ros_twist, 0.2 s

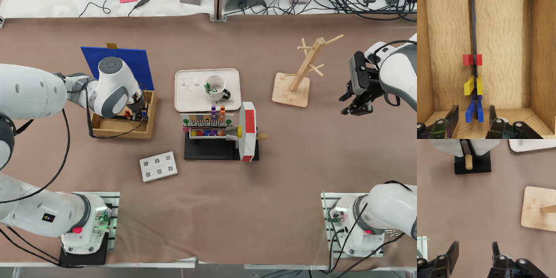R 328 -409 304, -5 22 -97, 99 -8 -7, 45. L 403 321 80, 0 0 -100, 100 -8 0, 42. Camera -43 27 1046, 32 1 -95, 0 -100 -1

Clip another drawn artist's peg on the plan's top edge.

right_twist: {linear: {x: 0.000, y: 0.000, z: 0.000}, angular: {x: 0.00, y: 0.00, z: 0.00}}
right_gripper: {position: 0.045}
left_twist: {linear: {x: -0.004, y: 0.003, z: -0.001}, angular: {x: -0.02, y: -0.01, z: -0.05}}
left_gripper: {position: 0.038}
